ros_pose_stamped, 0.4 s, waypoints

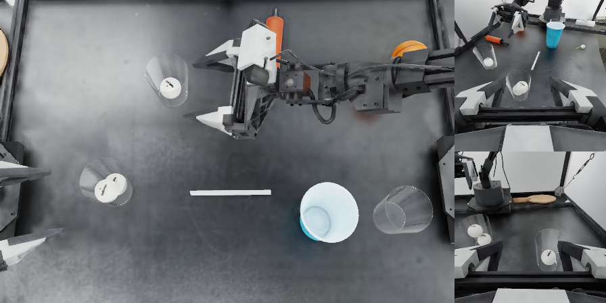R 140 54 144, 13 92 -36, 99 -14 0, 81. L -41 257 172, 30 -89 -34, -95 -32 0, 80. Camera -156 -1 809, 28 1 -96, -1 -100 -1
right_pose: {position: {x: 0.1401, y: 0.0541, z: 0.1444}, orientation: {x: -0.623, y: -0.541, z: -0.428, w: 0.370}}
right_gripper: {position: 0.0808}
left_pose: {position: {x: -0.0415, y: 0.2569, z: 0.1721}, orientation: {x: 0.666, y: -0.479, z: 0.465, w: 0.334}}
left_gripper: {position: 0.0801}

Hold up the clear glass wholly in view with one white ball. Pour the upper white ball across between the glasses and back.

right_pose: {position: {x: 0.1669, y: 0.0480, z: 0.1258}, orientation: {x: -0.663, y: -0.511, z: -0.432, w: 0.336}}
left_pose: {position: {x: -0.0232, y: 0.2516, z: 0.1324}, orientation: {x: 0.695, y: -0.464, z: 0.458, w: 0.305}}
